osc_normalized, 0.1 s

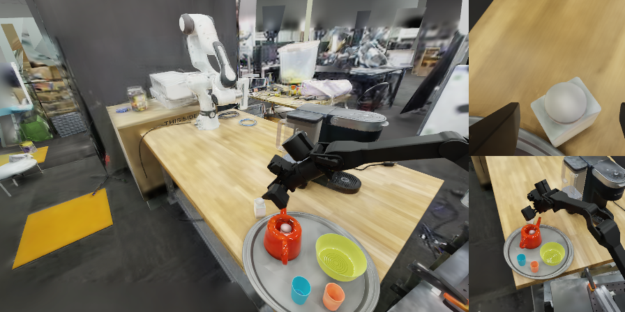R 541 358 115, 53 45 -72, 61 -79 -5, 50. Camera 154 648 528, 79 -36 -50, -43 -90 -4

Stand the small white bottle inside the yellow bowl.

[0.013, 0.010, -0.040, 0.003, -0.004, -0.009, -0.16]
